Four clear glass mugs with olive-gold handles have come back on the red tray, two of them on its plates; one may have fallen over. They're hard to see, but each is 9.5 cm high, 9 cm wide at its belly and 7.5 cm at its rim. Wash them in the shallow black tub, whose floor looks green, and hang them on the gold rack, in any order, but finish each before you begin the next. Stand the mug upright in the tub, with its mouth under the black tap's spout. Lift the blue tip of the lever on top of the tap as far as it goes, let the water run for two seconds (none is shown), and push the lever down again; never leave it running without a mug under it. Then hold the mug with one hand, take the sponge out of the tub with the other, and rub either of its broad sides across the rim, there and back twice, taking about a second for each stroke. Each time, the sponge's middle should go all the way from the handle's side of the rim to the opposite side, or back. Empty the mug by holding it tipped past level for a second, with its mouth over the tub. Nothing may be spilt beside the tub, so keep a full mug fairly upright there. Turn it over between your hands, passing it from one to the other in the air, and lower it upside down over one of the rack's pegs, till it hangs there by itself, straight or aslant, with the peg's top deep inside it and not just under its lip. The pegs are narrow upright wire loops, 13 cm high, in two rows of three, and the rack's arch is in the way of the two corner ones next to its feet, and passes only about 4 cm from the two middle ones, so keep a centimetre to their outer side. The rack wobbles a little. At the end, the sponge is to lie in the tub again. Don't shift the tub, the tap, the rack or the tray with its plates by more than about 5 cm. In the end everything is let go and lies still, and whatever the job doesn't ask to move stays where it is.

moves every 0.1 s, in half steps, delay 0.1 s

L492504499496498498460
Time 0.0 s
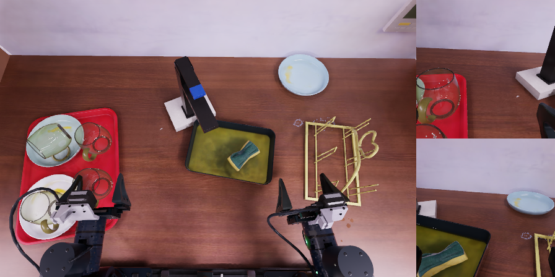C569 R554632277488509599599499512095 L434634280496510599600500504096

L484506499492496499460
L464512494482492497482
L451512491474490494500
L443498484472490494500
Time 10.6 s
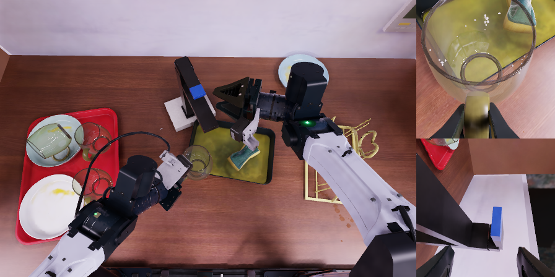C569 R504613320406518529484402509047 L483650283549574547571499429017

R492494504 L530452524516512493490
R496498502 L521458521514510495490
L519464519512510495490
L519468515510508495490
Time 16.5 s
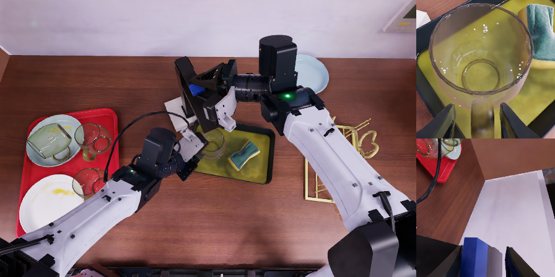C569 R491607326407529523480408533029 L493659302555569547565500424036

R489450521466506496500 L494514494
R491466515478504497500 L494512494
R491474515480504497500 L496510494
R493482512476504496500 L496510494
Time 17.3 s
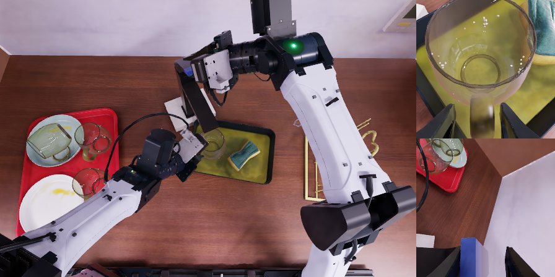C569 R489598331411542517477425562029 L492661302554570546565500424036

R494488504
R498492498508500503500
R500494494512500505500
R501498488512500505500
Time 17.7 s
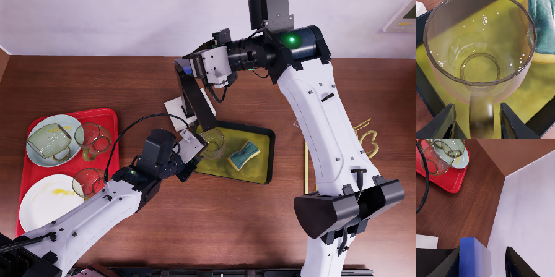C569 R488599333411542516477426563029 L492661301554570546565499424036

R507486480512500505500
R508474471510498505500
R508472469508498503500
R508474471504498504500
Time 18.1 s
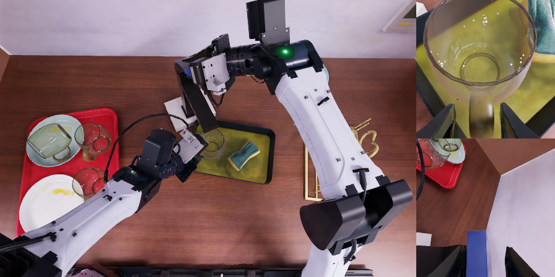C569 R488602334410539519478422558029 L492661301554570546565499424036

R506476476
R507476478
R507474478
R507474478
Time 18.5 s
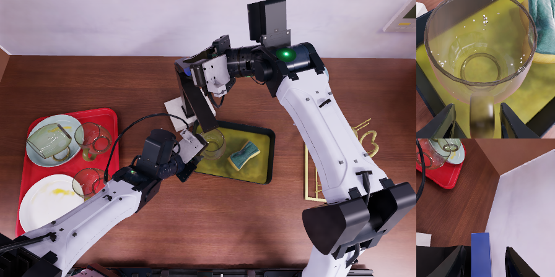C569 R488602333410539519478421558029 L492661301554570546565500424036

R505476482
R503484488
R502496494
R502504500
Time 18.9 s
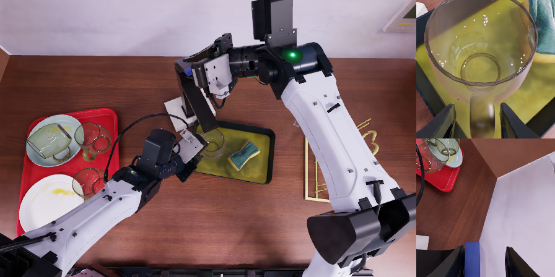C569 R489598331409538520479420556029 L492661301554570546565500424036

R502506502
R502504502
R500506502
R500504502
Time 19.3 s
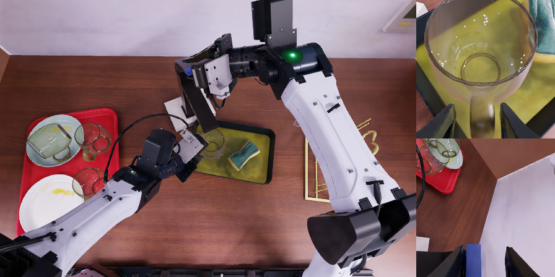C569 R488598330409537519479420557029 L492661301554570546565500424036

R500504502
R500504502
R500504502
R500504502
R500504502
R500504502
R500504502
R500504500
hold
R500504500
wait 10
R502506498508498501500
R504512494514496501500 L500500500502500498500
R507516484528494504500 L500500500506500494500
R510502473545494507500 L498500496507498490500
R514508467547494507500 L500502494507500488500
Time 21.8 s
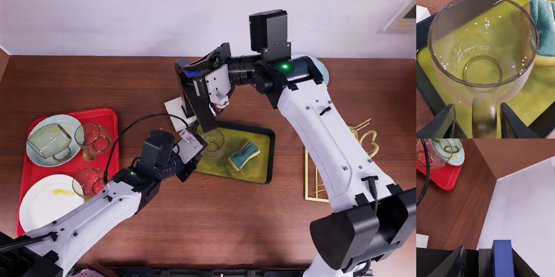C569 R488605330408534520479415549029 L492661302555568549565501424036

R516516467547494507500 L501500492507500484500
R514520471547494507500 L503496492507502482500
R512526475544494505500 L503500490505502482500
R511534479542496505500 L503502488503502482500
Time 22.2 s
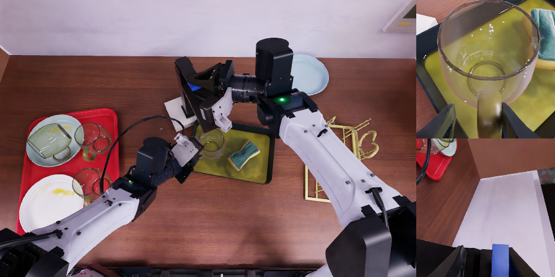C569 R490610327406523526482404523029 L491661303559559555566503425036

R509540483540496505500 L505504488503502482500
R507544486526498504500 L505504488503502484500
R507546492516498503500 L505504488501504484500
R506544494 L503502490501504484500
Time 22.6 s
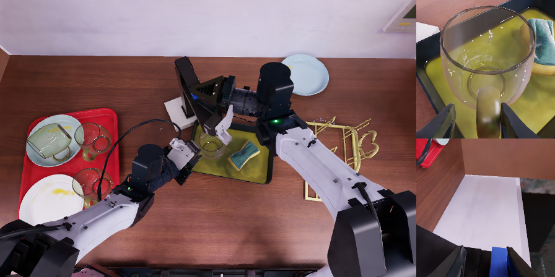C569 R490614325405512530486401498029 L491661302563551558567503425036

R504542498494498498500 L503500492503504484500
R504542500490498499500 L505502490503504484500
R504542500490498499500 L505502490501502484500
R516532495490498499500 L503504488499502486500
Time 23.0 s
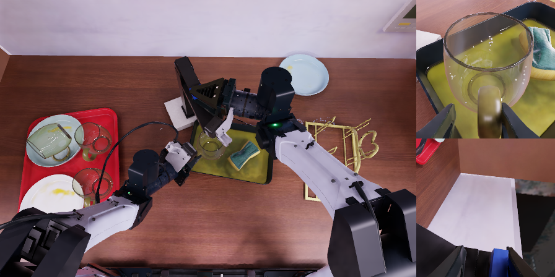C569 R490614324405510530488401494029 L491660302566543561567503425036

R526522492488498497500 L503502490499502486500
R545514489484502495500 L503502492499504488500
R565502488482504493500 L505502492497504490500
R574512497477512489500 L505502492496504492500
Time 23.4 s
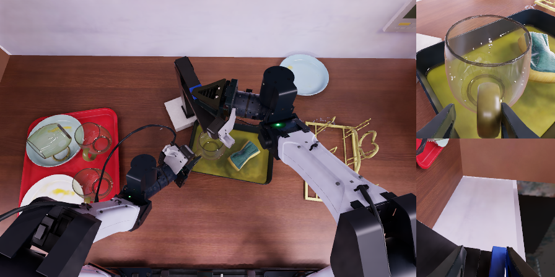C569 R493614323405513528486401499029 L490661302568538563567502426036

R571522508477520483500 L508498494496504494500
R557536512475524480500 L506498494498504494500
R553550521470530476500 L506496496498504494500
R539536516476528473500 L504498496
